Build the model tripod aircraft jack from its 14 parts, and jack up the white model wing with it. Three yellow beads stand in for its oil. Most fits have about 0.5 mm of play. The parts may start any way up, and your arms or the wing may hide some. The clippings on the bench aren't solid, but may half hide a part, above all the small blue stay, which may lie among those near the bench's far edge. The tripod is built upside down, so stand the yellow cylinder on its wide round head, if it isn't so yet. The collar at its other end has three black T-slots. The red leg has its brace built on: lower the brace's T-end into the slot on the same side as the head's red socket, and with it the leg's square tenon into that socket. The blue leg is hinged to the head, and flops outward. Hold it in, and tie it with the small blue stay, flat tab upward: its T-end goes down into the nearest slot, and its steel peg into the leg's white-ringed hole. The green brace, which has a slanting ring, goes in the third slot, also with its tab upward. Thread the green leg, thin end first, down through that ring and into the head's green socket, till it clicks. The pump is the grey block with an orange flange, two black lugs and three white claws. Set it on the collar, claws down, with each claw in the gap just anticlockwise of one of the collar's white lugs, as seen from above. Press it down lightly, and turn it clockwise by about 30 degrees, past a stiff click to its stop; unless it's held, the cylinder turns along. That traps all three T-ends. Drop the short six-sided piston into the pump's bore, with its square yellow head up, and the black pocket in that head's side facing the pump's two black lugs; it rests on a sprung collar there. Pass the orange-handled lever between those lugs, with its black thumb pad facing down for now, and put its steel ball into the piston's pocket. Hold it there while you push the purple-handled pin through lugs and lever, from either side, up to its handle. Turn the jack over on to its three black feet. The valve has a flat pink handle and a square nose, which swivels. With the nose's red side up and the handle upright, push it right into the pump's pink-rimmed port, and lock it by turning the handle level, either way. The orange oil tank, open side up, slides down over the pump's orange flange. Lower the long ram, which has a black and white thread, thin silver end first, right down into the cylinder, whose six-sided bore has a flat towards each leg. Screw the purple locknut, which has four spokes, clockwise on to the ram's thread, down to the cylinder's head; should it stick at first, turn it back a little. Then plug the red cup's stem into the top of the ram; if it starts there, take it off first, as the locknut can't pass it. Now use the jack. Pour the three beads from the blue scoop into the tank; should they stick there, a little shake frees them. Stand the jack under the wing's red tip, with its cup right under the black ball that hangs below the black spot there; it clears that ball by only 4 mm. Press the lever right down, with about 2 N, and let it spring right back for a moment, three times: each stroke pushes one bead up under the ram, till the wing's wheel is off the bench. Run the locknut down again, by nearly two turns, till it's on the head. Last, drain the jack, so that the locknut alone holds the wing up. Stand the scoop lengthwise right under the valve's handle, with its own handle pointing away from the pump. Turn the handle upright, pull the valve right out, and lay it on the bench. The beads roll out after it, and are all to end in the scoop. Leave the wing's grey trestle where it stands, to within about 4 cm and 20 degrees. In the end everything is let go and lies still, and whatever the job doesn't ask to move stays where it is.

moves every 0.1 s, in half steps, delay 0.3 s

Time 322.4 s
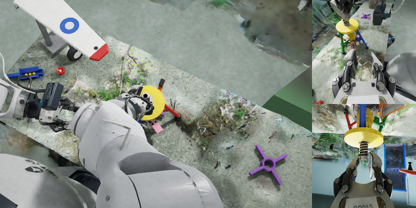C569 R494686327532576557411503546026e502578249 L454693312593533488487500401038e321656295

R500496503
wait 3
R500502503
R498508501
R500512500
R499516498
R500500500500500500500
R500500500
hold
R499504498
R499504498
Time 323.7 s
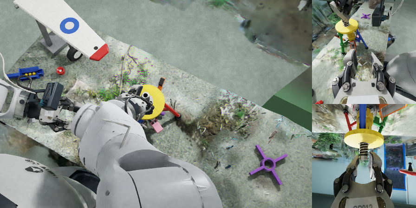C569 R495687328532575558411503545026e502578250 L454693312593533488487500401038e321656295

R499504498
R499504498498500501514
R499502498498500501506
hold
hold
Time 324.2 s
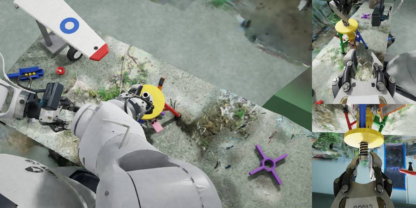C569 R494687328532575558411503545028e501578250 L454693312593533488487500401038e321656295

hold
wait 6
R496490491
R490480483
R487472478
R485472479
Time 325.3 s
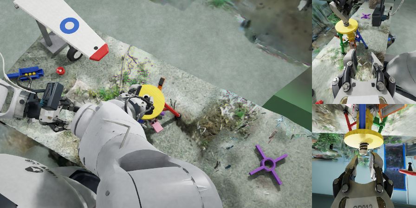C569 R494687328532575557411503546032e502578250 L454693312593533488487500401038e321656295

R491482487
R494494495
hold
hold
hold
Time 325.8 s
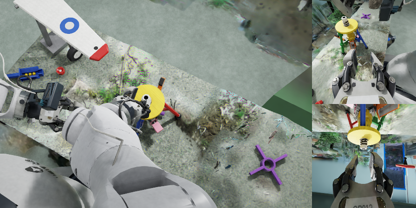C569 R492682324532575557411503545032e503575244 L454693312593533488487500401038e321655296

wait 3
R524496500495498513500 L478486511503504505510
R546492499494494526500 L457470518509506509510
R583484500493496542500 L441468537522516521506
R599484498491492553500 L436474545532526531500
R619484502489500557500 L443484555538528537500
R626490499486504556500 L452496554538528537500e514434527
R631508495482512547500 L459502556536528533500
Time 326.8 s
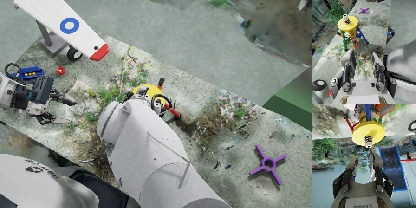C569 R501680323510583554409485539032e518577235 L444688316588544484479507403047e318638301

R636526487476518539500 L463508555537528535500
R625550480472526520500e538546519 L466514556537528535500e558382544
R621568473470534499500e520534532 L469516556537528535500e569380542
R604580468468538486500 L463528558537528538500
R602584464468538479500 L469530554534528537500
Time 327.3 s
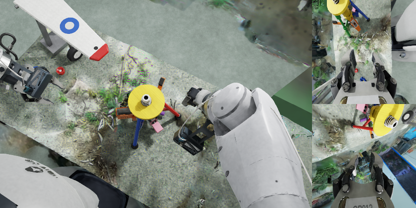C569 R530681321477588541425457550032e538588226 L433689329565574483450525418047e324616310

R599584464471536474500 L474534553534528537500
R602582464472536471500 L475536555535528536500
R600580458475530471500 L477544553534528535500
R601578453479524471500 L477548553534528535500
R589578435489516471500 L477556553534528537500e599478535
